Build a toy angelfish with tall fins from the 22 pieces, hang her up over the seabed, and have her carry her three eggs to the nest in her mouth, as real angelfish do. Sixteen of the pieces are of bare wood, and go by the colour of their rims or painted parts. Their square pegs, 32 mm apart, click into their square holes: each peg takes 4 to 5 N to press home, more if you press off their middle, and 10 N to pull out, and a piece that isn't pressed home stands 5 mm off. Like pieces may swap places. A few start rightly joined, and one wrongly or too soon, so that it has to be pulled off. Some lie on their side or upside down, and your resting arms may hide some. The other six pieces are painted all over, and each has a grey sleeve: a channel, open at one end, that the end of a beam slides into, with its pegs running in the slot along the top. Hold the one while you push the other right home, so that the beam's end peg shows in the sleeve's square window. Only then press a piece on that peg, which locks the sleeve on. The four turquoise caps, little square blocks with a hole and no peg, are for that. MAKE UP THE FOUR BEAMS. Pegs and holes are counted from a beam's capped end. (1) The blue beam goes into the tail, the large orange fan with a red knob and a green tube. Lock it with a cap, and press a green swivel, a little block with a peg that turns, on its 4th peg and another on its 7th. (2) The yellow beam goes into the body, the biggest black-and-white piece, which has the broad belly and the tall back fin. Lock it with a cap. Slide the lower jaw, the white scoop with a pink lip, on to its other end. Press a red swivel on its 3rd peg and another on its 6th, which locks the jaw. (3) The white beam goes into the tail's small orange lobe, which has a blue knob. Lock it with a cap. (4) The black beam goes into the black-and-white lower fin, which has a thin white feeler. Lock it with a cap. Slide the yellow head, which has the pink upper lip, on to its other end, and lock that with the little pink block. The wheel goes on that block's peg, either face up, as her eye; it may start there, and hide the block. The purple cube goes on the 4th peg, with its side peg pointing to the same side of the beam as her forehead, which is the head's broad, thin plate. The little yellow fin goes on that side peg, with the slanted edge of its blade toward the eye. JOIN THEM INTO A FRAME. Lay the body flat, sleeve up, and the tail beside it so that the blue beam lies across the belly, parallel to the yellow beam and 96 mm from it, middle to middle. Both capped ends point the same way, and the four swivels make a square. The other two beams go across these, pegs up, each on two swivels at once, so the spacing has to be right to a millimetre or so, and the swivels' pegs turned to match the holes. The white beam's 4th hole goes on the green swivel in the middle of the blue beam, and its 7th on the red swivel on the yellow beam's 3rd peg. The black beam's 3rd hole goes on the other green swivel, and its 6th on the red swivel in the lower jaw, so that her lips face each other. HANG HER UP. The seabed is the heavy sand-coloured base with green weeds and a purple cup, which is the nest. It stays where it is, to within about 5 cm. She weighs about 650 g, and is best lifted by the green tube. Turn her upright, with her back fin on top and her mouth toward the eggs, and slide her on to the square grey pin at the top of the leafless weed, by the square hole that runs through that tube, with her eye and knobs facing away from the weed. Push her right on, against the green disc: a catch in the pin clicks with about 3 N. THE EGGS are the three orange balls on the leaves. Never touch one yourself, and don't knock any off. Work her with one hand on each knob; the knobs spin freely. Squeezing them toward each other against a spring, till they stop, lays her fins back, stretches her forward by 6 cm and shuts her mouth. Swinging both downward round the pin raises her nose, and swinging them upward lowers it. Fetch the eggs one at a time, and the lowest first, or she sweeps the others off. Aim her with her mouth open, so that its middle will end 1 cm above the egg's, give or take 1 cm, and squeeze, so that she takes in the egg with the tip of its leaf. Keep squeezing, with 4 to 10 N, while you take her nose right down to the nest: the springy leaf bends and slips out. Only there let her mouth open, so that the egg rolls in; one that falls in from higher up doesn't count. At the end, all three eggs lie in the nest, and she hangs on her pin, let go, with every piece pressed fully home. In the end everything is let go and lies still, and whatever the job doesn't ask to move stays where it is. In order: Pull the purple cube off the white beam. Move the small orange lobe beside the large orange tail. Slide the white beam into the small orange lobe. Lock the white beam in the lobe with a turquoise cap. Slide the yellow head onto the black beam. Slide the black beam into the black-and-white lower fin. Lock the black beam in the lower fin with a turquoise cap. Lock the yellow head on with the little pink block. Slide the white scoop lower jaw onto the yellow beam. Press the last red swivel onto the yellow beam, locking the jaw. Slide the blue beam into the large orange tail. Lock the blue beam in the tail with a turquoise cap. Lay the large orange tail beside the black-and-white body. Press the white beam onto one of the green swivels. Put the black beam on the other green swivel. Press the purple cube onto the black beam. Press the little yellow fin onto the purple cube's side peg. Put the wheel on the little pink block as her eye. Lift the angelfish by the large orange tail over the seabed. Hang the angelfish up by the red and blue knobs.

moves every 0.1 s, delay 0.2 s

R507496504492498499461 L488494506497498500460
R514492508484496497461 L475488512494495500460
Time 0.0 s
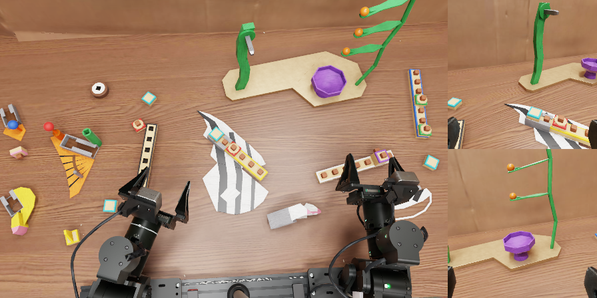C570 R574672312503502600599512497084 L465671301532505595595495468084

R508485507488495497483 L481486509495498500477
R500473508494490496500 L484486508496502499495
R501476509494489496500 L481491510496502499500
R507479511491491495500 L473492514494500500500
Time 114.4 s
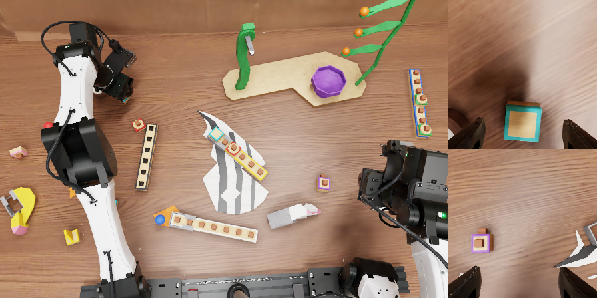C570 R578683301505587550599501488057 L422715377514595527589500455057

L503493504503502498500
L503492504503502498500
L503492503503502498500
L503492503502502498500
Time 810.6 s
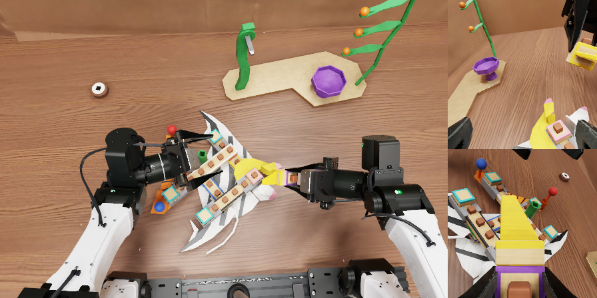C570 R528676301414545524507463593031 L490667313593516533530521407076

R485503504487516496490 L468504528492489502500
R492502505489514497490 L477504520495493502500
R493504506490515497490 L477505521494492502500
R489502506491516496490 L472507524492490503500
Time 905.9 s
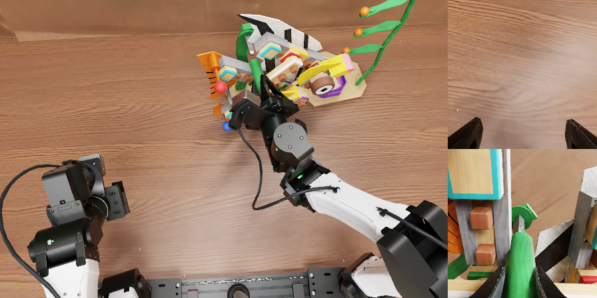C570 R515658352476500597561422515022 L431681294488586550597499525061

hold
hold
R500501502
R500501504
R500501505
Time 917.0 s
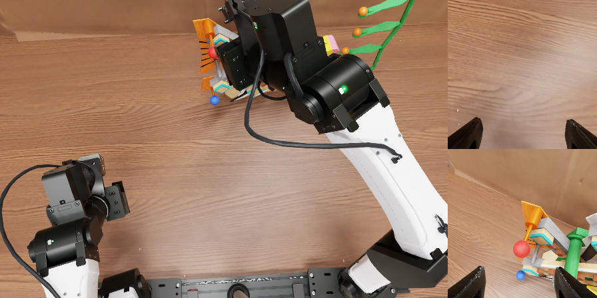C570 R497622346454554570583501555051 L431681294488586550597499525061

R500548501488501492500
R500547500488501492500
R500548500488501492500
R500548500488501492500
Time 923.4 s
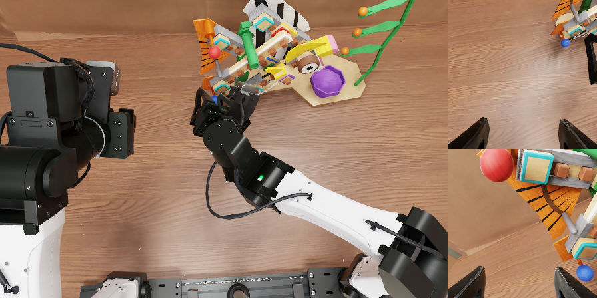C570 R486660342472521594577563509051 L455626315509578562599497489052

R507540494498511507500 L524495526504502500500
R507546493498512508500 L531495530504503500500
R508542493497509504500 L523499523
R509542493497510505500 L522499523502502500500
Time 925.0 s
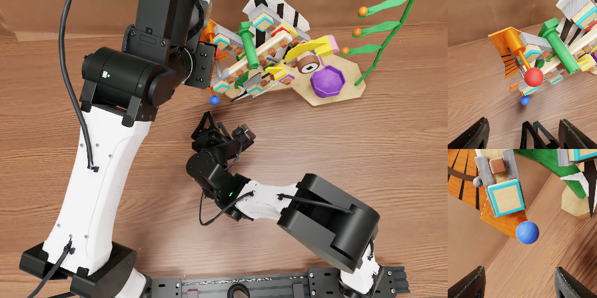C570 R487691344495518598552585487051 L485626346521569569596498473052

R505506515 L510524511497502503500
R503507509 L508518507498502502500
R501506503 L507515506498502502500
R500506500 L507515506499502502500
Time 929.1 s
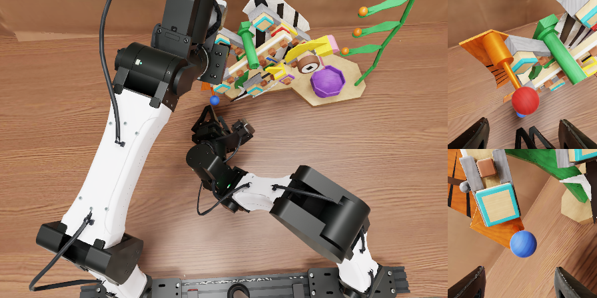C570 R487692349498518598551585486051 L489636352521572567595500470052

hold
hold
R501501499
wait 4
R502502508 L501504504
R502502516 L503509509
R501502516 L503509507
R497497518 L503513507
R492490518503498503500 L503515509
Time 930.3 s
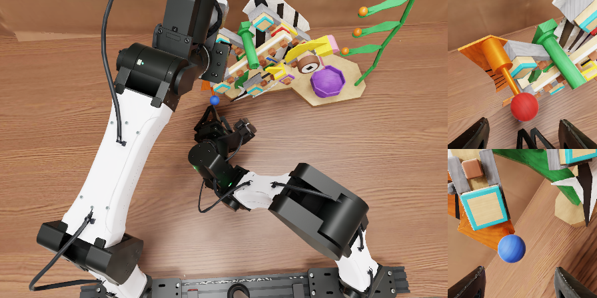C570 R490696351500520598554583483051 L490636354522570568595500470052

R491487520503498504500 L503517509
R492488516502498503500 L503515507
R492489515502499503500 L502513506
R491489514502499503500 L502512507
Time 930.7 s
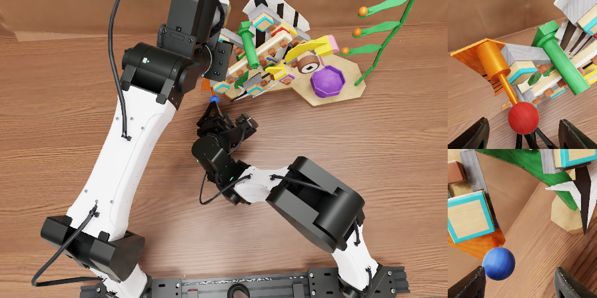C570 R490697355499520598553583484051 L490639356521570568595499470052

R492491515502499503500 L502513507
R493491513502499502500 L502513506
R494492512502499502500 L501512505
R494491512502499502500 L501511506
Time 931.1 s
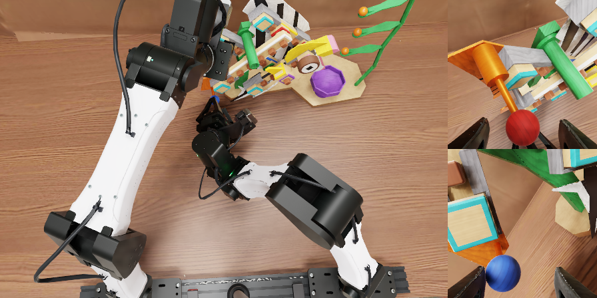C570 R490697357498519598553584484051 L491641358522570568595499470052

R494491511502499503500 L501509505
R494491510502500503500 L500510504
R494490509502500503500 L500508503
R494490508502500503500 L500507503
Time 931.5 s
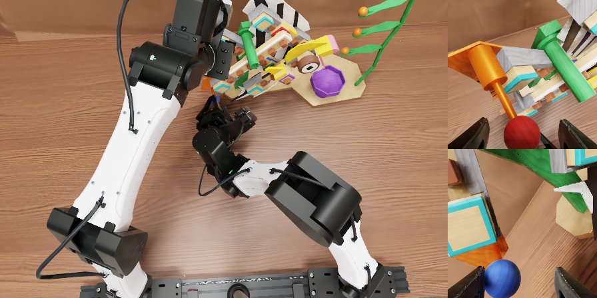C570 R489697359498519598553583485051 L492642359522570568595499470052

R495490508502500503500 L500507502
R495490507502500503500 L500507502
R494490507502500503500 L500507502
R495490507502500503500 L500507502
R495490507502500503500 L500507502
R495490507502500503500 L499506502
R495490507502500503500 L499505502
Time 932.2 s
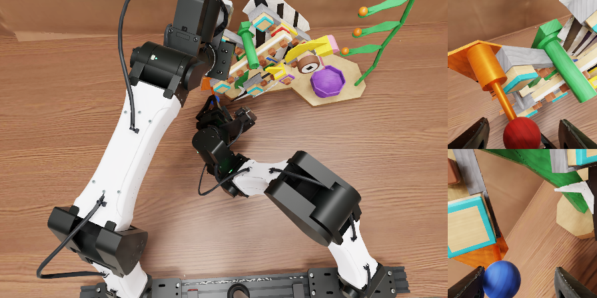C570 R489697359498519598553583485051 L492643359521571567595499470052

R495490507502500503500 L499504502
R495491506 L500505502
R496495503 L500505502
R498498501 L499504502
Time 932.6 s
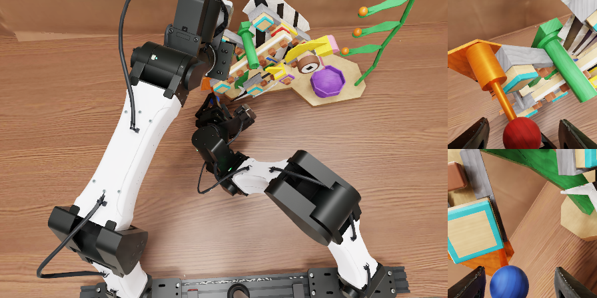C570 R488695360498518598551585486051 L492643359521571567595499470052

L499504502
L499504502
L500504502
L500504502
L500504502
L499503502
L499503501
L499502501
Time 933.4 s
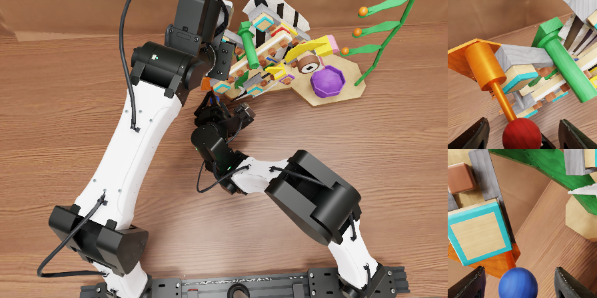C570 R488695361497518598551585486051 L492643359521571567595500470052

L499502501
L499502501
L499502501
L499502501
L499502501
L499502501
L499502501
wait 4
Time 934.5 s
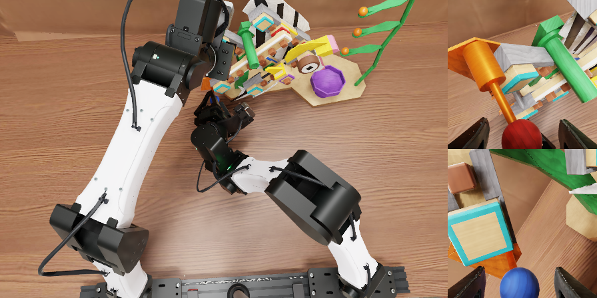C570 R488695361497518598551585486050 L492644359521571567595500470051

R500500500500500499495 L500500500500499499495
R500500500500500499495 L500500500500499499495
R500500500500500500495 L500499499500499500495
R500500500500500500495 L500498499500499500495
R500500500500500499495 L499498500500499500495
R500500500500500499495 L499498500500499499495
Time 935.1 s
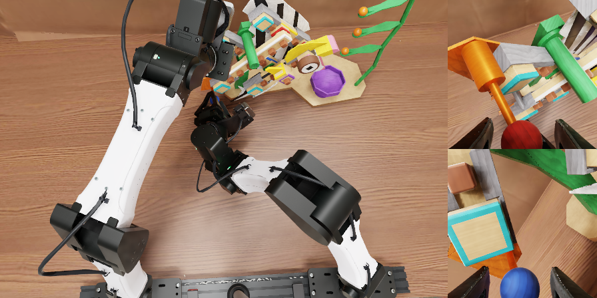C570 R488694361497518598551585486042 L492644359521571567595500470043

R500500500500500500495 L499498500500499499495
R500500500500500500495 L499498500500499499495
R500500500500500500495 L500498499500499499495
R500500500500500500495 L500498499500499499495
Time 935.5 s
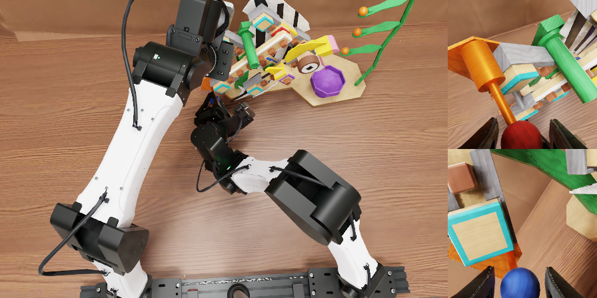C570 R488694361497518598551585486035 L492644359521571567595500470036

R500500500500500500495 L500498499500500500495
R500500500500500500495 L499498499500499500495
R500500500500500499495 L499498500500499500495
R500500500500500499495 L499498500500499499495
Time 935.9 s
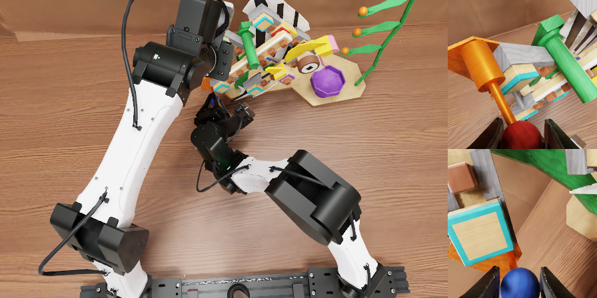C570 R488694361497518598551585486028 L492644359521571567595500470030

R500500500500500500495 L499498500500500499495
R500500500500500500495 L500498499500500499495
R500500500500500500495 L501498499500500499495
R500500500500500500508 L501498499500500499495
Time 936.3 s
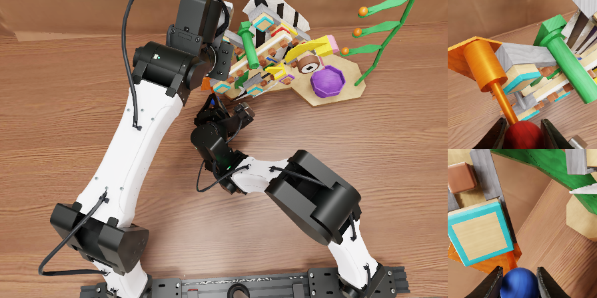C570 R488694361497518598551585486025 L491644360520571567596500471026

L501498499500500499508
L501498499
L501498499
L500498499
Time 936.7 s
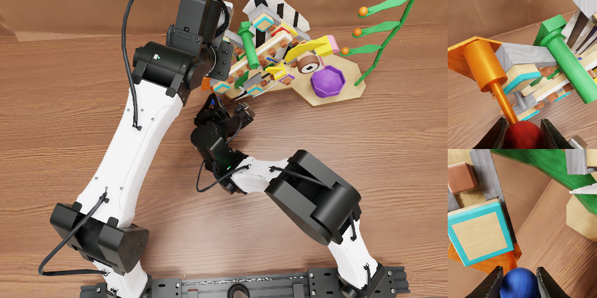C570 R488694361497518598551585486025 L491644360520571567596500471026

L500498499
L500498499
L501498499
L501498499
L501498499
L500498499
L500498499
L501498499
L501498499
R499498501 L499501500
R498496501 L498503501
R497495501 L498505500
R496493500 L497507500
R495491500 L496508500
R494489500 L495509500500500500500
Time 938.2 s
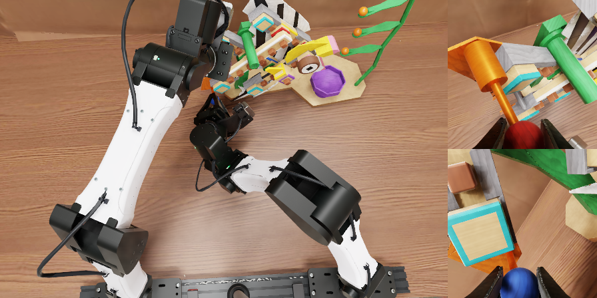C570 R488695361498519598552584485025 L491645360521570568596500471026

R494487500 L495511499
R494485500 L494512499
R494483500 L493514499
R494481500502499502500 L492515499
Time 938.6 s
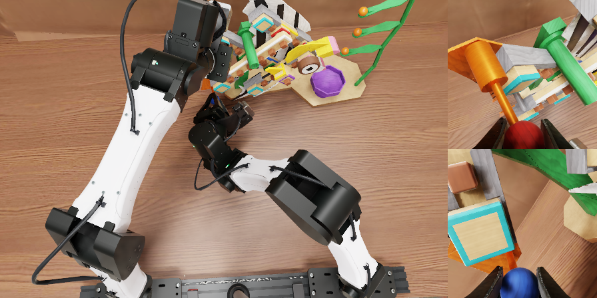C570 R488695361499520598553583484025 L491645360522569569596499471026

R494481499503499502500 L493514499
R494481499503499503500 L494513499
R495485499503498503500 L496510499
R496487499503498503500 L497507500
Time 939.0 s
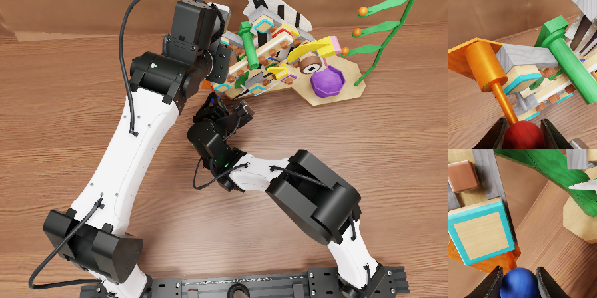C570 R488695361500520598553583483025 L491646360522568570595500470026

R496488499502498503500 L498505500
R497488499502499502500 L498505500
R497488499502499502500 L498505500
R497488499502499502500 L498505500
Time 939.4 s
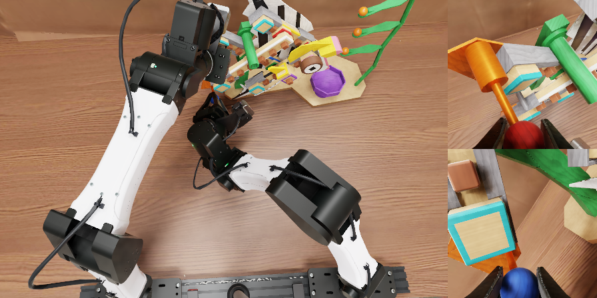C570 R488694362500520598553583483025 L491646360522568569595500470026

R497488499502499502500 L498505500
R497488499502499502500 L498505500
R497488499502499502500 L498504501
R497488499502499502500 L498504501
R497489499502499502500 L499504501
R497489499502499502500 L498504501
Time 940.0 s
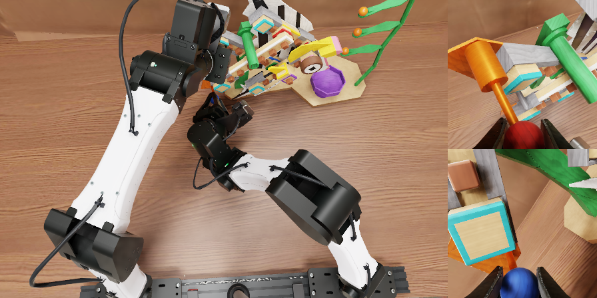C570 R488694362500520598553583483025 L490646359522569569595500470026

R497489499502499502500 L498504500
R498489499502499502500 L498504500
R498489499502499502500 L498504500
R498490499 L498504500
R499490499 L499504500
R499490499 L499503501
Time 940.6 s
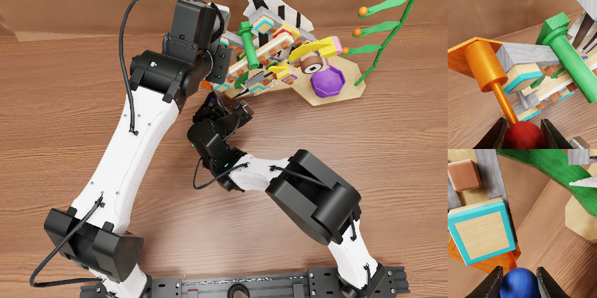C570 R488694362499519598552584484025 L490646359522569569595500470026

R499490499 L499503501
R499491499 L499502501
R499491499 L499502500
R499492499 L500502501
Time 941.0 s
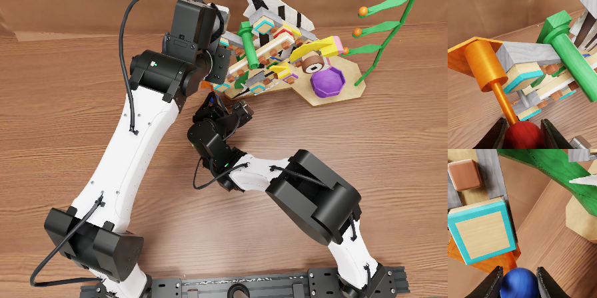C570 R487694362499519598552584484025 L490646359521570568596500470026

R500493499
R499493499
R500494499
R501494499
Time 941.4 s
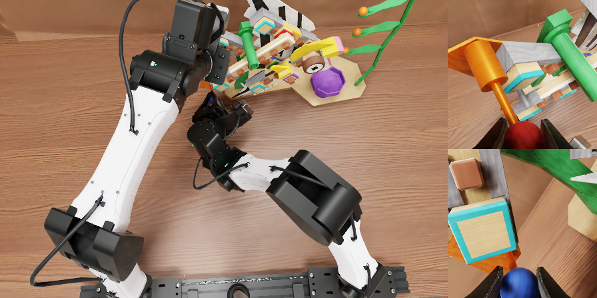C570 R487693361498519598552584485025 L490647359521570568596500470026

R501495499
R501495499
R501495499
R501495499
R501495499
R501496499
R501495499
R502496499
R502496499
R502496500
R502497499
R502496500
R502495499 L500502500501500499500
R502494498 L499503500
R501492498 L498505500
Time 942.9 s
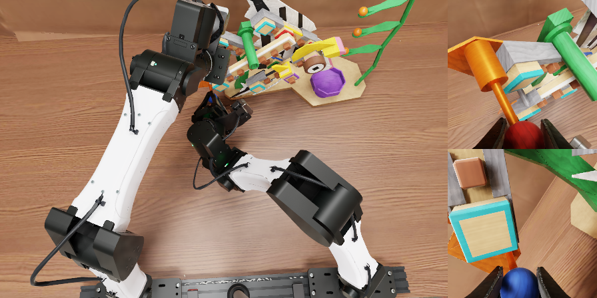C570 R487693361497519598552584485025 L490647359521570568596500470026

R501492498 L498505500
R501492498 L498505500
R501493498 L499504499
R501492498 L499504499502501499500
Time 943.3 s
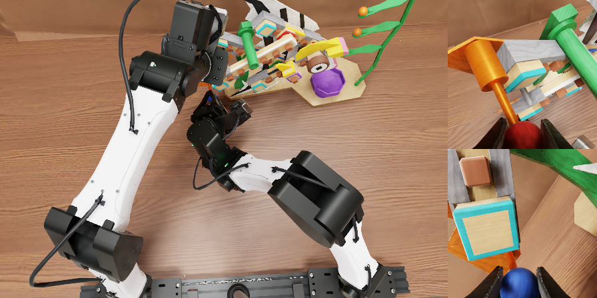C570 R486691361497519598551585486025 L489648359520571568596500471026

R500492498 L499504499503501499500
R500492499 L500502499
R500494499
R500495499 L501498499
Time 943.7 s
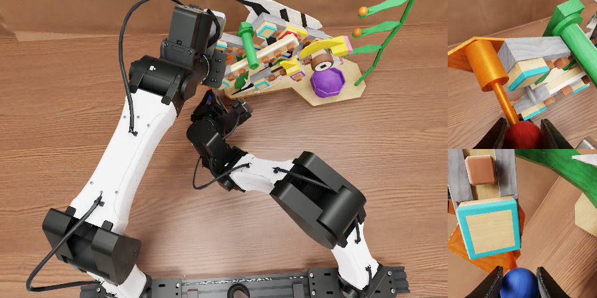C570 R486690361497519598551585485025 L488650359520570568596500472026

R500495499 L502497499
R500495499 L502497499
R500495499 L502497499
R500495499 L502497499
R500495499 L502497499
R500496499 L502497499
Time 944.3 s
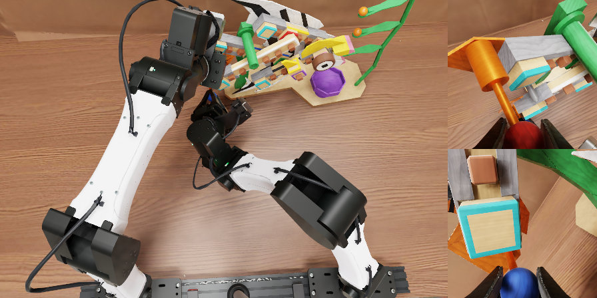C570 R486690361497519598551584485025 L488651359520571568596500472026

R500496500 L502497499
R500497500 L502497499
R501497500 L502496499
R501498500 L502496499
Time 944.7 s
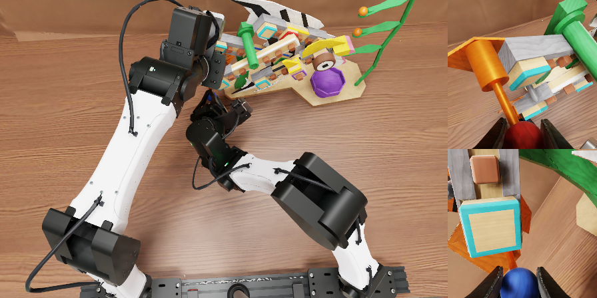C570 R486689361497519598551585486025 L488651359520571568596500472026

R501498500 L502496499
R501498500 L502496499
R501498500 L502496499
R501498500 L502496499
R501498500 L502496499
L502496499
L502496499
L502496499
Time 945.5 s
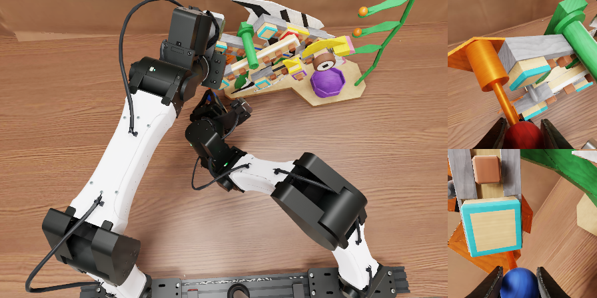C570 R486689361497518598552584486025 L488651359520571568596500472026

L502496499
R500497501 L502498498
R500495500 L501499498503501499500
R499493500 L501500498503501499500
R498492500 L501500498503502499500
